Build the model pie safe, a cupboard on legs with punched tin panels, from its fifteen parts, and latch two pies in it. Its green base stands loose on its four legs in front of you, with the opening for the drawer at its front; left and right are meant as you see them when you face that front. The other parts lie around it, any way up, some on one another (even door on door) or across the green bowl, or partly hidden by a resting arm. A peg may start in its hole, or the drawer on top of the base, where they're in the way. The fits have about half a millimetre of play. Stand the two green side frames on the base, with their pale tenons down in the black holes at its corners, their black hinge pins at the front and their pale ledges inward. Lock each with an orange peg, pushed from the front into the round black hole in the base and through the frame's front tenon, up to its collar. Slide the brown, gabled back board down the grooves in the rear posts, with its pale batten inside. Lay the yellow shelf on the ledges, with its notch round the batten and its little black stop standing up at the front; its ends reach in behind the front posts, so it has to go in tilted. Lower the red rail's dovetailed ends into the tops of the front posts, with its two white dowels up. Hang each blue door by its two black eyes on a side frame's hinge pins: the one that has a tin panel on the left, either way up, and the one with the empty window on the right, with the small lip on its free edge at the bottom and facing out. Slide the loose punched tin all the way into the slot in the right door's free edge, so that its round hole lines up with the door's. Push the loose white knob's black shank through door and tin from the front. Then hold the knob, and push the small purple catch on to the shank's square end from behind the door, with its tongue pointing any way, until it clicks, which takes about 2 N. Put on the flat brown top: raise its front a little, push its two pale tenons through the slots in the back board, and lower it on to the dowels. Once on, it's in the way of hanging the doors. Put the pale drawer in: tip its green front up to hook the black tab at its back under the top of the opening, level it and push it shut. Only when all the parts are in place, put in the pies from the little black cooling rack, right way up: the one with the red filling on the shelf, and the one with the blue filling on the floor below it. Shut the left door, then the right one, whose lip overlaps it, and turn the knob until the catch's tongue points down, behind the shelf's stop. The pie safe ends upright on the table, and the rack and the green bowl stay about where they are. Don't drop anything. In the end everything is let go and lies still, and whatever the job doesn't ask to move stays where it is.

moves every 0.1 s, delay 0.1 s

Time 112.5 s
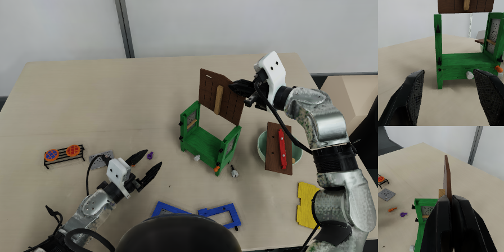C551 R524593358426527561563498578004e563592287 L481633336566491575575500434049e431626262

R500505500
R500506500
R500507500
R500509500
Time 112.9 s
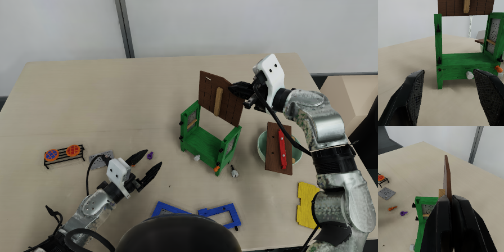C551 R524594358426527561563498578004e564593287 L481633336566491575575500434049e431626262

R500509500
R500508500
R500508500
R499508500
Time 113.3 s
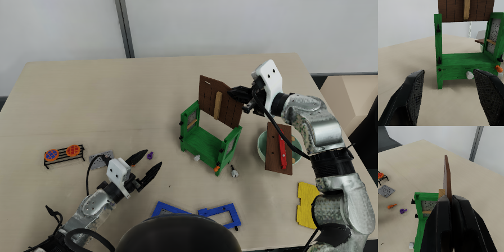C551 R524598358426528561563498578004e564595287 L481633336566491575575500434050e431626262

R499508500
R500508500
R500509500
R500510500
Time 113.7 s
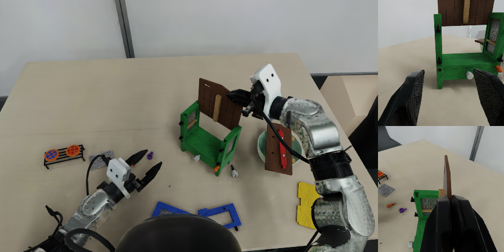C551 R524600358425527561563498578004e565596286 L481633336566491575575500434050e431626262

R500511500
R500509500
R500509501
R500510501
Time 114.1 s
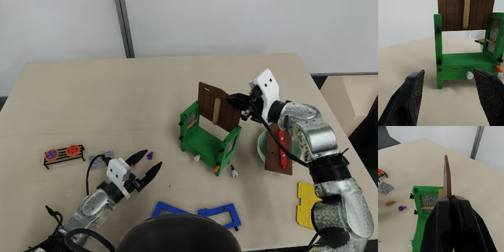C551 R524603358425527561563498578004e565598286 L481633336566491575575500434050e431626262

R501512501
R501515501
R500500500500500500497
R500500500
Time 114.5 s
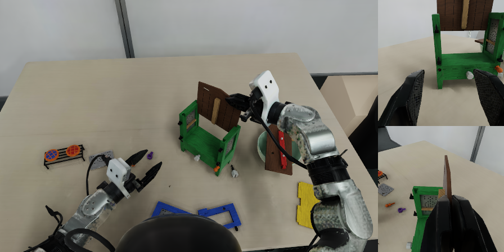C551 R524603358425524561562497578004e565599286 L481633336566491575575500434050e431626262

hold
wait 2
R501502500
R501503501498500501497
R501505501
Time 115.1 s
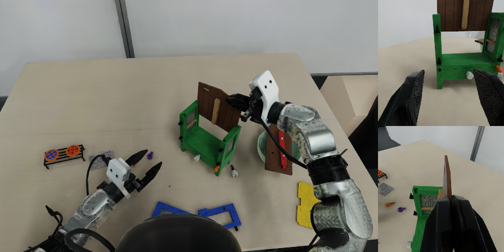C551 R524603358425525561562498578004e565599286 L481633336566491575575500434050e431626262

R501508501
R500508500
R500510500
R499509500
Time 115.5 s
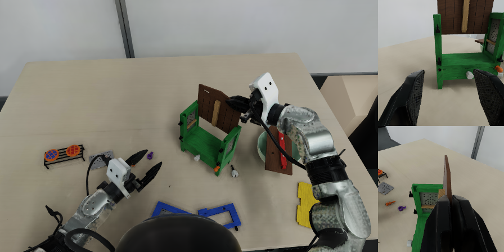C551 R524605358425526560562499578004e565600286 L481633336566491575575500434050e431626262

R499509500
R499509500
R499510500
R499510499
